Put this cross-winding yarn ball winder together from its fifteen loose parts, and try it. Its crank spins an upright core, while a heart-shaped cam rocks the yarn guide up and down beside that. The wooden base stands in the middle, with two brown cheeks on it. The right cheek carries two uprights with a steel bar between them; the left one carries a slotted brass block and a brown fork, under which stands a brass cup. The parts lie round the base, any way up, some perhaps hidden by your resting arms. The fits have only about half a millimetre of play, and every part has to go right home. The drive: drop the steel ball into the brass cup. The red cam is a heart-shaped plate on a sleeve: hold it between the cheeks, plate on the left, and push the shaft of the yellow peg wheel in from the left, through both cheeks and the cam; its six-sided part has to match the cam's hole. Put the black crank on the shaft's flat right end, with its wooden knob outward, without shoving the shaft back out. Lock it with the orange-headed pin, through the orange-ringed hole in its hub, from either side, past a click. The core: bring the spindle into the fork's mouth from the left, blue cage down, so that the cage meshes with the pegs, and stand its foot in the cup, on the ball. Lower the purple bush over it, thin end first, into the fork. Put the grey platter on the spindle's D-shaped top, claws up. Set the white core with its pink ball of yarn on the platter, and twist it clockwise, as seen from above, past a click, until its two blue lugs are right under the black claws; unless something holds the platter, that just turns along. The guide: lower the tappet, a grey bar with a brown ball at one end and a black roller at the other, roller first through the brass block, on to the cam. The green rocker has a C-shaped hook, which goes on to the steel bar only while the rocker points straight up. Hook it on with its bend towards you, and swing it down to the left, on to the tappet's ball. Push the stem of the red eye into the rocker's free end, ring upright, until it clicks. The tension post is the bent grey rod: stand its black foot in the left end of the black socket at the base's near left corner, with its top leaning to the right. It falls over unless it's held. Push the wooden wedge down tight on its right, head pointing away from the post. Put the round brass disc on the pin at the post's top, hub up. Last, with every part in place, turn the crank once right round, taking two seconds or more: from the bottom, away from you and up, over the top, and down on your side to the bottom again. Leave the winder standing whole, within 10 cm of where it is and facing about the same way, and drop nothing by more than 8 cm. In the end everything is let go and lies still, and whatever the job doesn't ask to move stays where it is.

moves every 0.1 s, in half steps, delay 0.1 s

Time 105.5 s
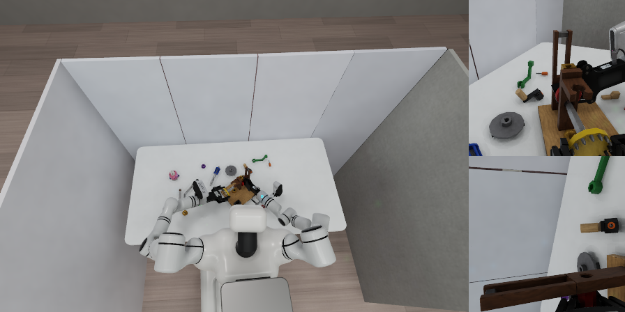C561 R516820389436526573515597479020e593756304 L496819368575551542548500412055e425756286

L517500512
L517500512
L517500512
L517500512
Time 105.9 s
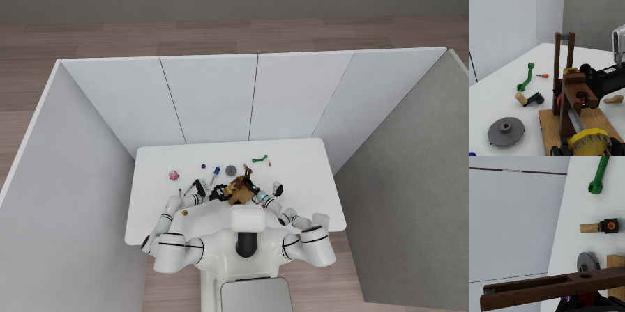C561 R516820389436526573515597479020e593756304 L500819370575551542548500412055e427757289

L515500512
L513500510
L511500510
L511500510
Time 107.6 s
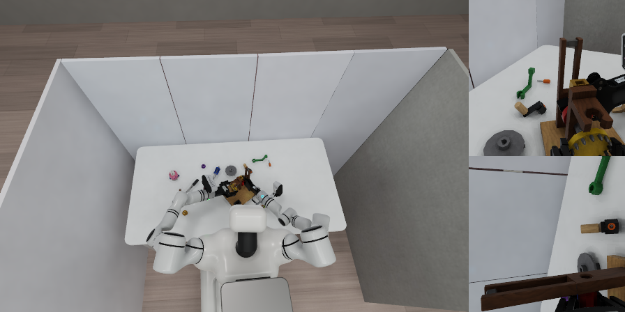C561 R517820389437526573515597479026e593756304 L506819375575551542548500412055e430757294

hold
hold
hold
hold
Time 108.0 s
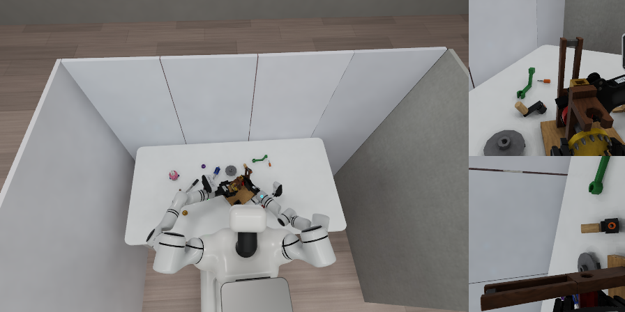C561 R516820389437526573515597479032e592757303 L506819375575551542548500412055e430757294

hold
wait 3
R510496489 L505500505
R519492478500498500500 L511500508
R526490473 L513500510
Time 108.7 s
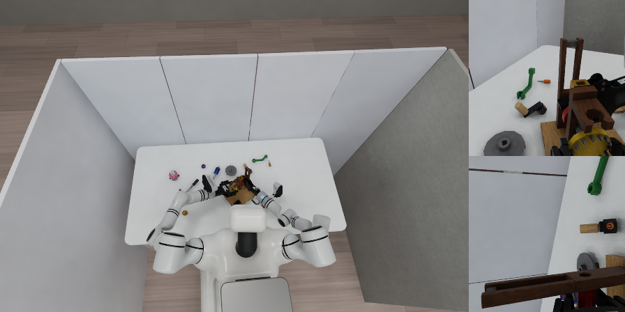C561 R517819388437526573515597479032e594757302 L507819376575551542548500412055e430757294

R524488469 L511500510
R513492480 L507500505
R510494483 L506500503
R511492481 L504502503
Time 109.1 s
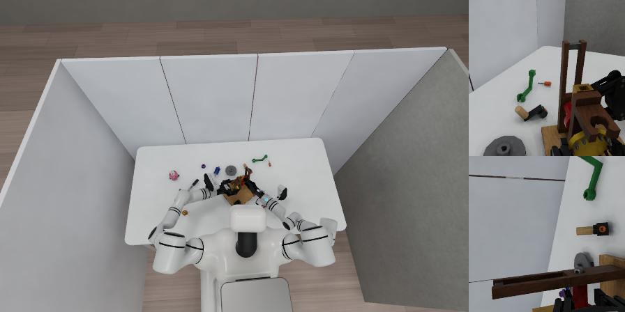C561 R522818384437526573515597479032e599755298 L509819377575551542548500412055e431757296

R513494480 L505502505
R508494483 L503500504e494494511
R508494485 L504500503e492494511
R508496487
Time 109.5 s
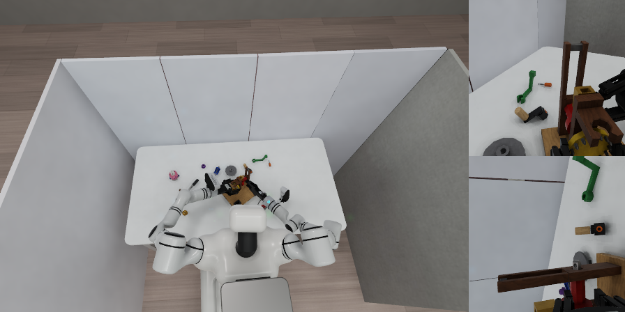C561 R525816381437526573515597479032e602754296 L510819378575551542548500413055e431757297

R503498490
R499496494 L503500504
R498496498 L509500507
L507500507
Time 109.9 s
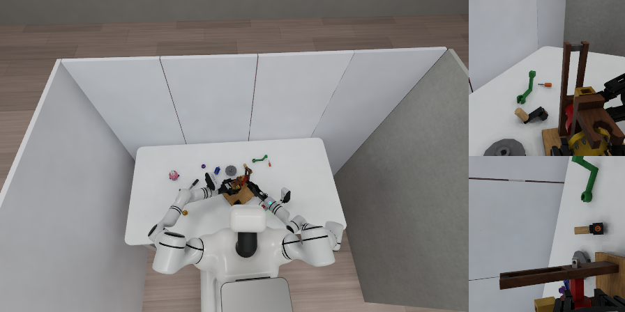C561 R525816380437526573515597479032e603754295 L510819378575551541548500412055e431756298

L504500503
hold
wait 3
R512488485 L504500499500504500490
R526478471 L504500497
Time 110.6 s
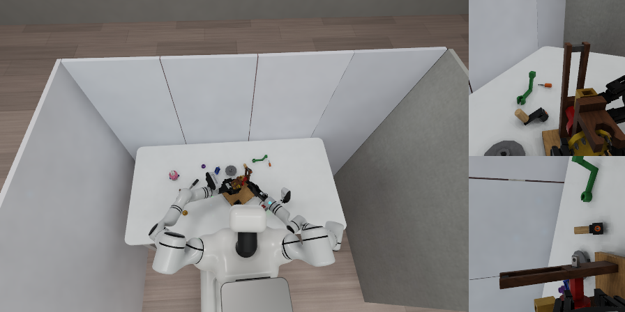C561 R526816379436526573515597479032e604753294 L511819379576551541548500412055e432756299

R535476466 L507500495500506500490
R532472470 L507500493500508500490
R534462472 L509500491500508500490
R535460477 L510500489500508500490
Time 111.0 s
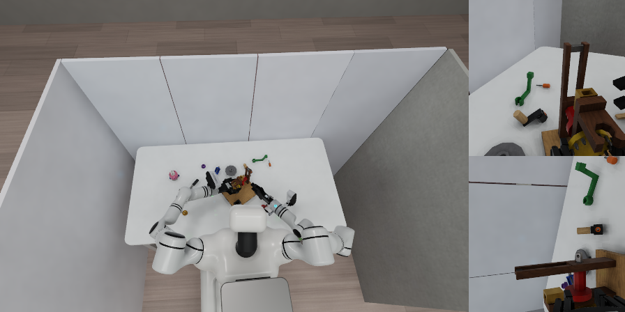C561 R532810373436526573515597479032e611749289 L511819379577551539546500411055e432756301

R526472487 L510500487500506500490
R521478491 L510500487498506500490
R522476489 L510500485498508500490
R523476491 L512500483498508500490
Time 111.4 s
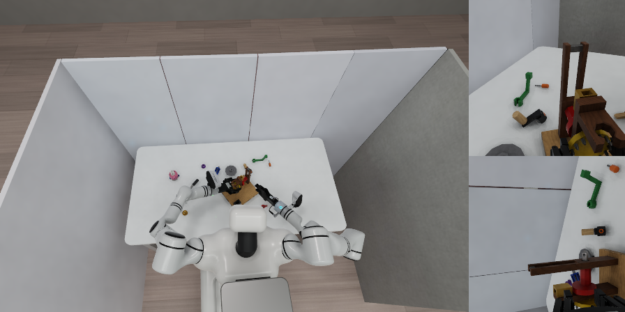C561 R536804369436526572515597479032e617743285 L511819379577551538544501410055e432756302

R515484494 L510500483500508498490
R508494499 L513500482500510498490
R504500501 L515500480498510500490e494492513
R504502503 L515500480498510500490e494490513
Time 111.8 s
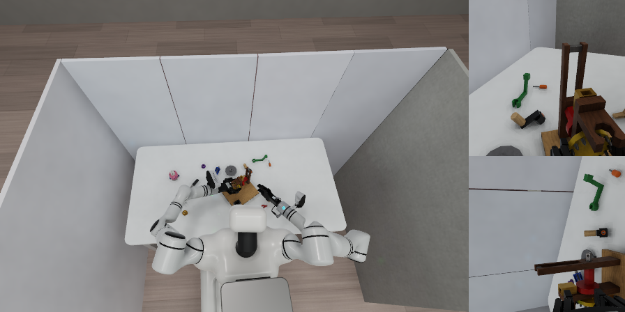C561 R538801368436526572515597479032e619740283 L511819379578551537542501409055e433755303

R504502503 L513500480498512500490
R504502503 L513500478498512500490
L515500476498512500490
L516500474498512500490
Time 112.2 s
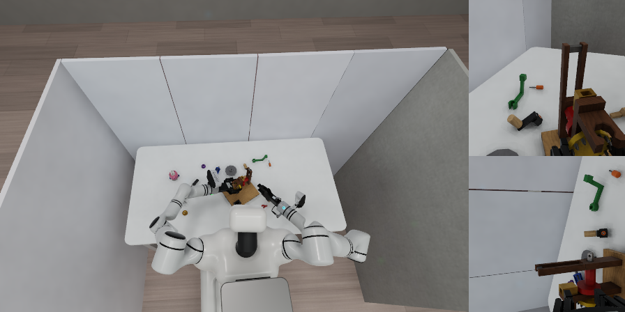C561 R539801368436526573515597479032e619740283 L512819378579551534539501408055e432754305

L516500474498512498490
L516500472498514498490
L516500474496512497490
L518500472498512500490
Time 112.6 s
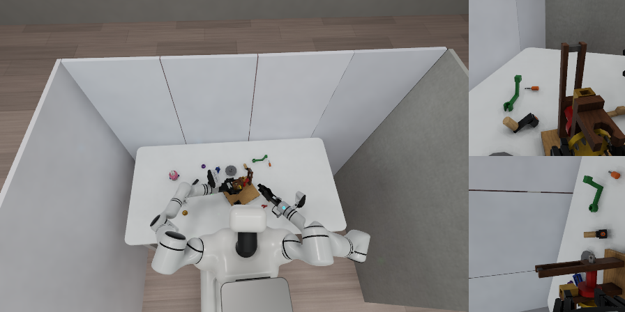C561 R539801368436526573515597479032e619740283 L513819378580551532536501407055e433753307

L518500472498514500490
L518500470498514498490
L516500470496514497490
L516500472496512497490
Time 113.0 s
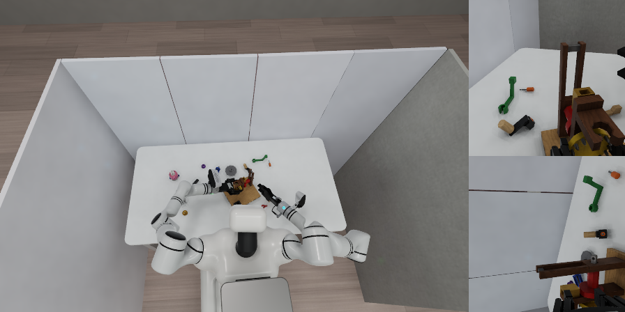C561 R539801368436526573515597479032e619741283 L514819377581551528532502405055e434753309

L518500470498514500490
L516500472498510500490
L514500474498508498490
L513500476496508497490
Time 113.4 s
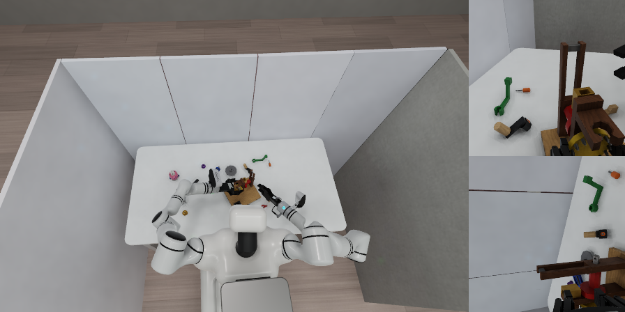C561 R539801368436526573515597479032e619741283 L514819376582551526530502405055e434752310

L511500475496508497490
L511500475496508497490
L511500475496506497490
L511500475498506500490
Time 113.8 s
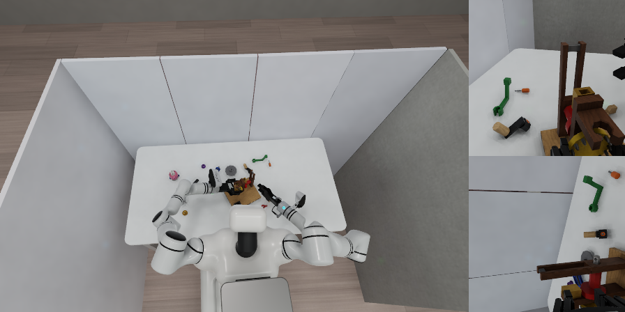C561 R539801368436526573515597479032e619741283 L514819376582551526529501404055e434752310

L511500477498508500490
L511500477498508498490
L511500475498508498490
L511500475496506497490
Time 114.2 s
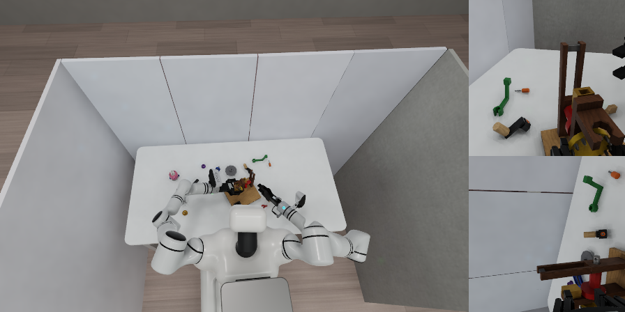C561 R539801368436526573515597479032e619741283 L514819375582551526529501404055e434752310

L511500479498506500490
L511500481498506500490
L508500485498506498490
L506500487
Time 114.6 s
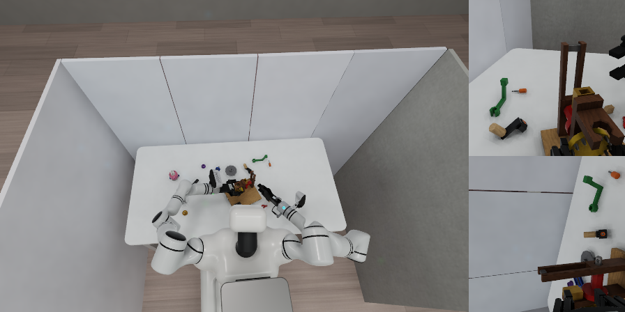C561 R539801368436526573515597479032e619741283 L515819375582551525528501404055e434752310

L506500485
L506500485
L506500487
L506500487
L506500487
L506500487
L506500487
L506500487
L506500487
L505500491
L503500494500502500490
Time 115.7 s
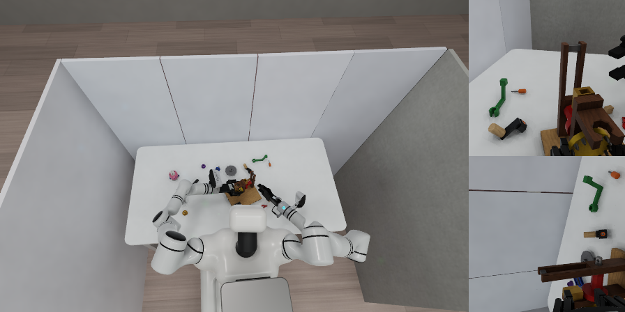C561 R539801369436526573515597479032e619741283 L515819375583551524528500404055e435752310

L502500498
L500500502
L502500502
hold
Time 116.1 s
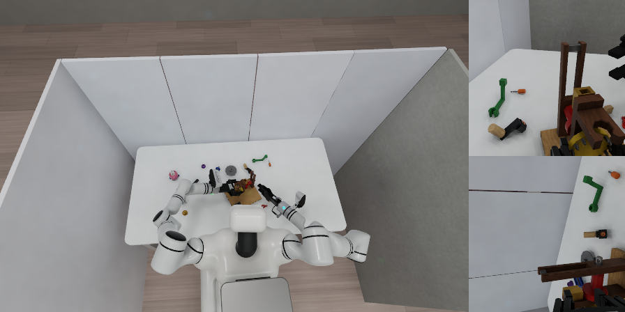C561 R539801369436526573515597479032e619741283 L515819375583551524527501404055e435752311

L504500503
L506500503
L504500503
hold
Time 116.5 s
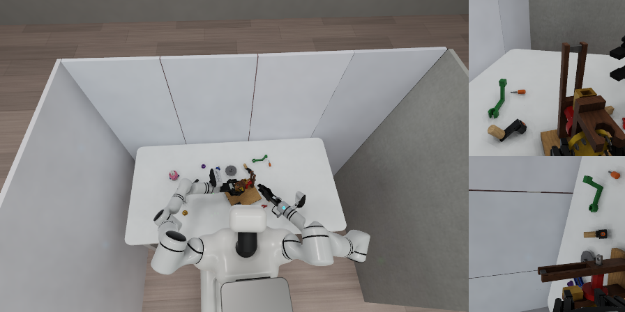C561 R539801369436526573515597479032e619740283 L516819375583551524527500404055e436752312

hold
hold
R503494508503496494500
R508490519506490487500
R512482534511482479500
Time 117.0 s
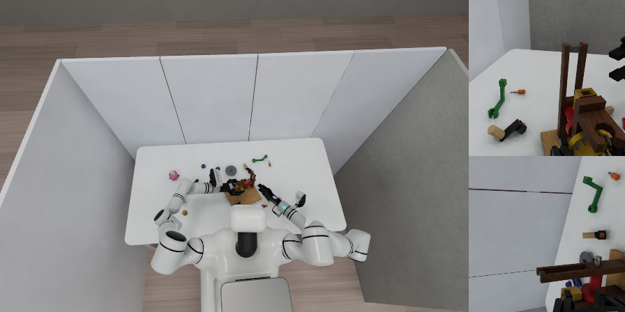C561 R540801370436528571520596481032e621738286 L516819375583551524527500404055e436752312

R513480540511478475500
R514478542514476472500
R515480540514476472500
R517482541512476471500
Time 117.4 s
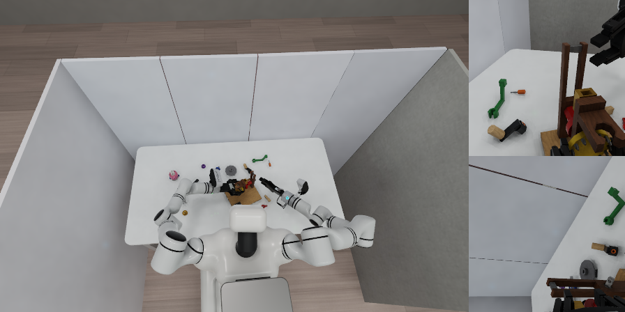C561 R542797378431533564537593493032e624730297 L516819375583551524527500404055e436752312

R517484541512476469500
R516482543514476470500
R518484543512476471500
R518482543512478471500
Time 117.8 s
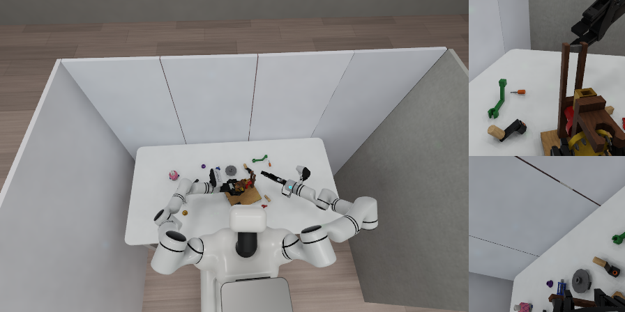C561 R545793386428542555555583508032e624718310 L516819375583551524527500404055e436752312

R518480543514476470500e486448545
R517482541514476472500e483454540
R522480549514478472500
R517490541514478472500
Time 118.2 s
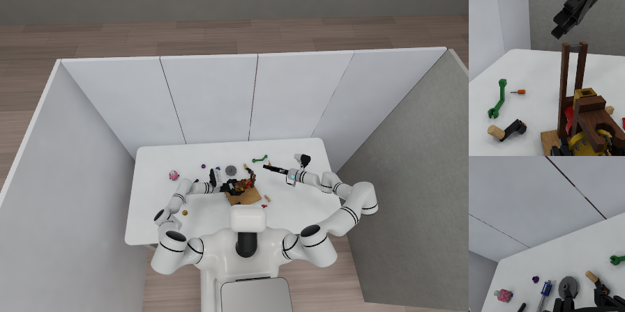C561 R548790394429552548568569525032e621708320 L516819375583551524527500404055e436752312

R513500538514478470500e478480529
R508522529514480470500
R499526534518482472500
R493550521516482472500
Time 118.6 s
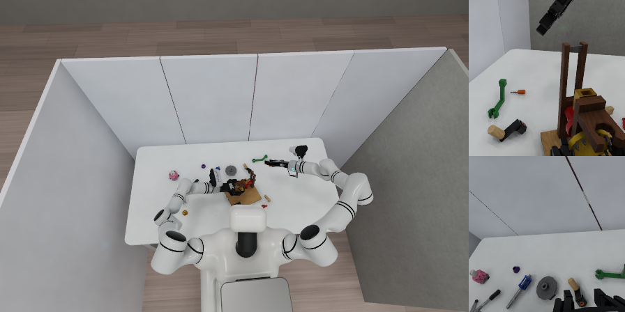C561 R551792402435562543576549543032e616704326 L516819375583551524527500404055e436752312

R492564515514484470500
R493542505506492483500
R492542503508492487500e494536499
R493562505513490482500e490552499
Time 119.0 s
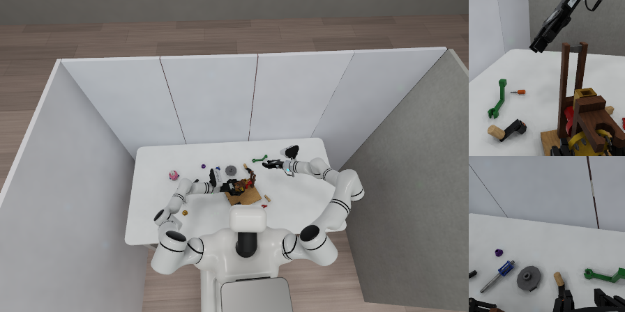C561 R550804404443570543578529556032e611709331 L516819375583551524527500404055e436752312

R485562504510492485500
R488560502510492483500
R492558501510494483500
R490552497506494487500
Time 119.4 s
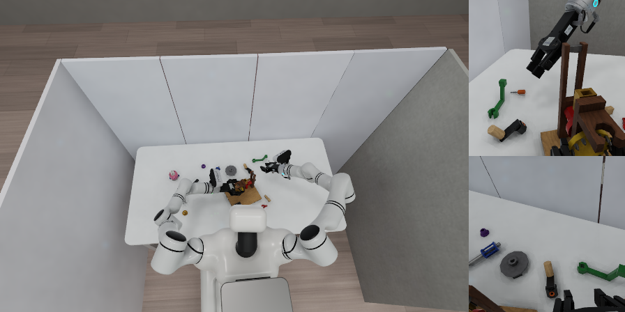C561 R547816405449573546577515562032e607718331 L516819375583551524527500404055e436752312

R494542499506494489500
R498528502505496491500
R496522499503498494500
R498522500503498492500
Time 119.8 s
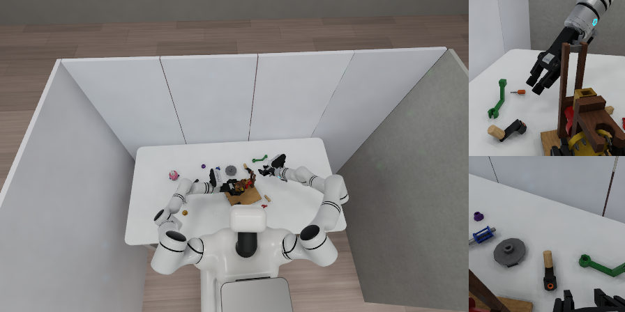C561 R546822405452574547576508564032e604723332 L516819375583551524527500404055e436752312

R498522498503498494500
R498516498503496494500e497520494
R500514500
R496512503502500498500
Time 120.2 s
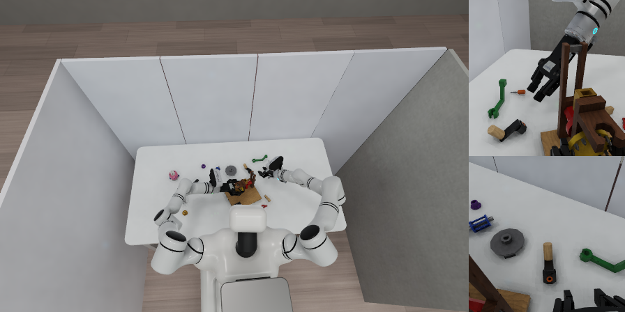C561 R546826405454575548575504566032e602726332 L516819375583551524527500404055e436752312

R496514499503498496500
R498510500
R502506498
hold
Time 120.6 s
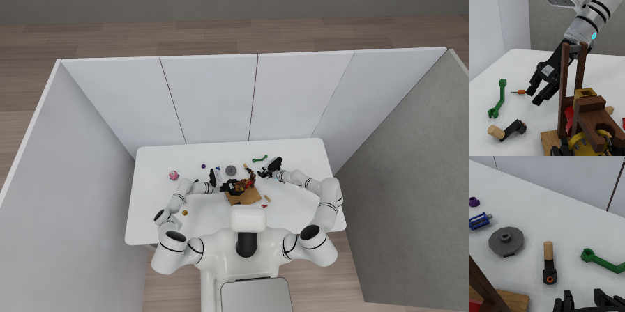C561 R545828405455575548575502566032e601727331 L516819375583551524527500404055e436752312

hold
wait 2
R484478498
R470456498
R450472497
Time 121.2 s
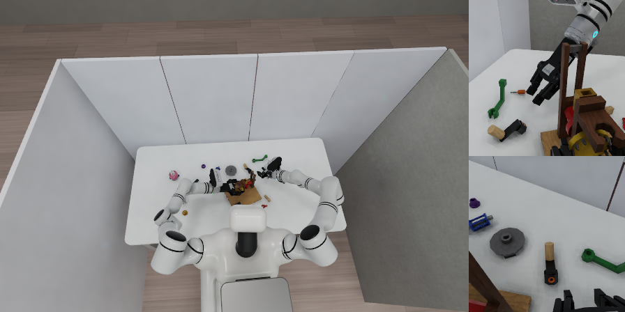C561 R544825405455575548575503566032e601725333 L516819375583551524527500404055e436752312

R442502494
R457512490
R472520500
R481530509
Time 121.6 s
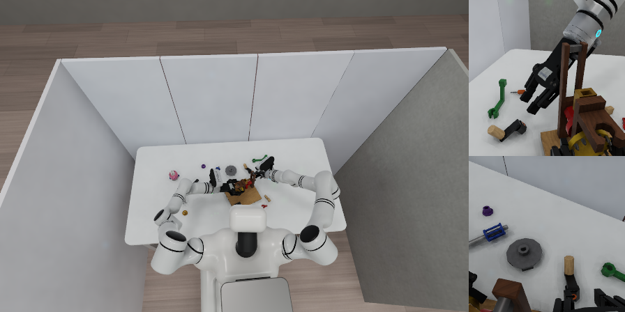C561 R535825404455575548575502567032e596723337 L516819375583551524527500404055e436752312

R479530509
R489520507
R493514509
R490514511
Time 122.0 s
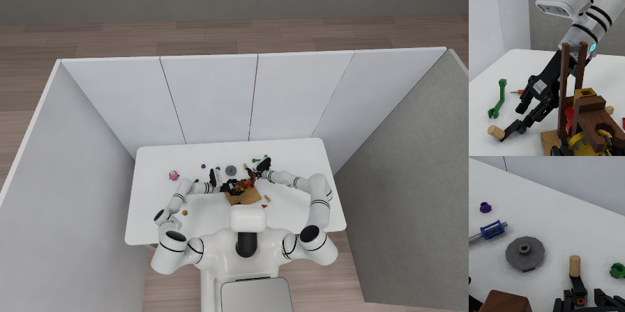C561 R531830406455575548575502567032e591728336 L516819375583551524527500404055e436752312

R491514509
R495510505
R497508508
R495510507
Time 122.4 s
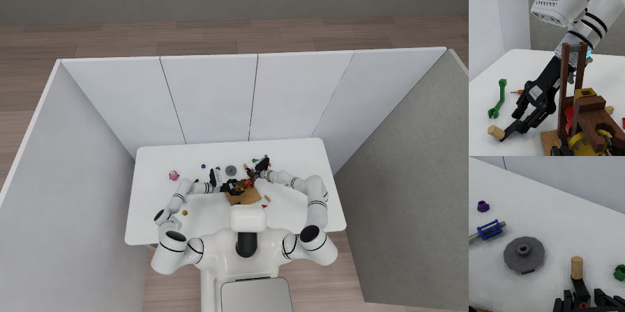C561 R530833407455575548575502567032e588732336 L516819375583551524527500404055e436752312

R493510507
R493510505
R497504506
hold
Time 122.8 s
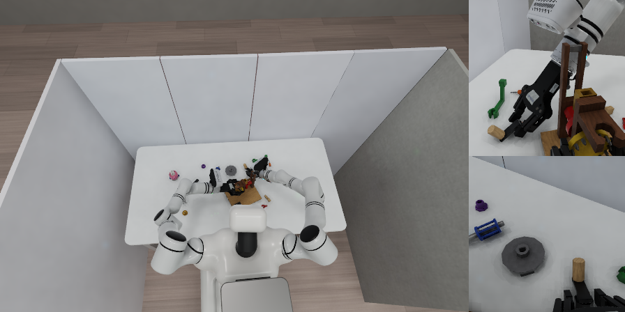C561 R529834408455575548575502567032e586734335 L516819375583551524527500404055e436752312

R500500502502500500468
R498500500502500500468
R500500500500502500480
R500500500500500500480
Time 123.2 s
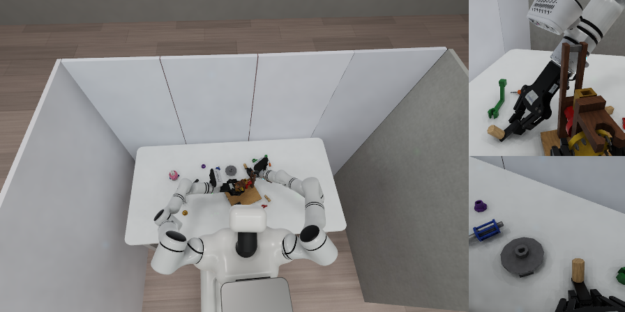C561 R529834409455575549575502566021e586734335 L516819375583551524527500404055e436752312

R500500498500498498480
hold
hold
hold
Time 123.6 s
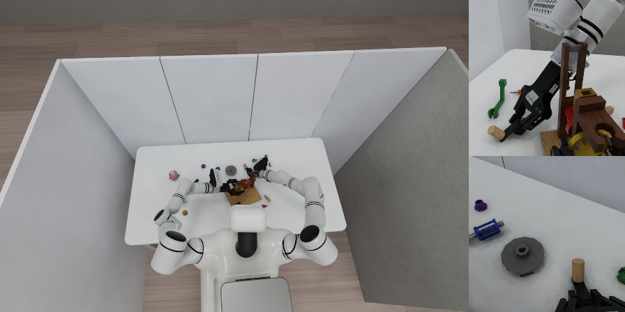C561 R529834409456575549575501567021e586734335 L516819375583551524527500404055e436752312

hold
R500490500
R500480500
R503464508499504504490
R507456511499510506490
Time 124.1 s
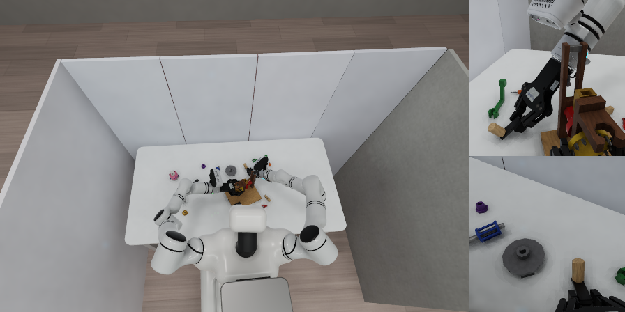C561 R529832408455575548575502566021e587730337 L516819375583551524527500404055e436752312

R516448518496520512490
R517442521494526515490
R525440526494530517490
R523442521492530517490
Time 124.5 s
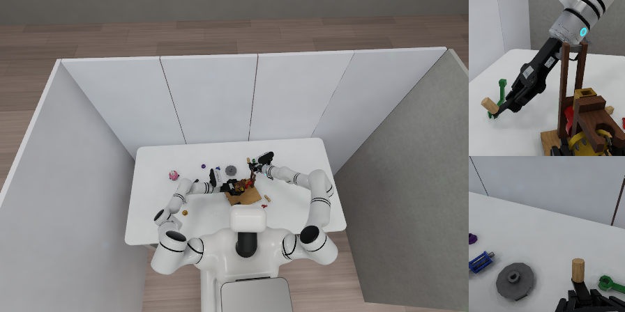C561 R532821412457573553585513552021e592722339 L516819375583551524527500404055e436752312

R526452518490532517490
R526456518492532515490
R531468512490532515490
R531474508488530515490
